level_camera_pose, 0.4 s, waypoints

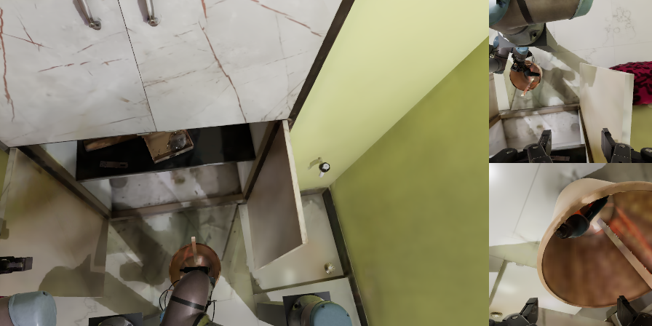R -33 1830 57, 39 81 44, -63 -12 77, 87. L -449 876 73, -2 99 14, -100 -1 -6, 58. Camera 1999, 10 93 36, 99 -10 0
R492957264539581544437488577087 L388719268498599514400499494058

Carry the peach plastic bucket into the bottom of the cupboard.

R502969257540580544437488577087 L387719268499599515400499495059
